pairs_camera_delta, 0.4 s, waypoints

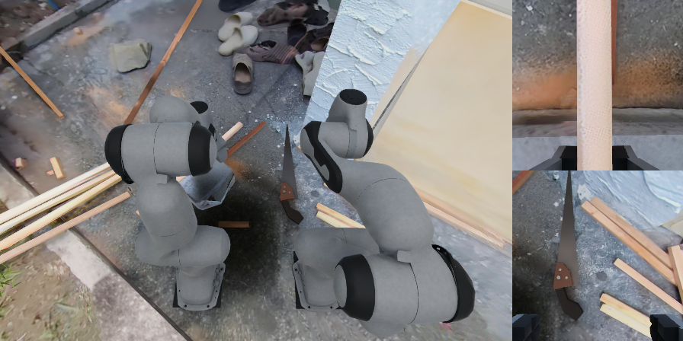R 245 -59 997, -1 47 88, 100 1 1, 78. L -200 -78 1215, -2 47 88, 75 59 -30, 22. Camera 1156, 2 -47 -88

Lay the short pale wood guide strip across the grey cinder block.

L: position x=-1 y=+0 z=-3 rotation rx=-0.1 ry=+0.0 rz=-0.1 grip=-22
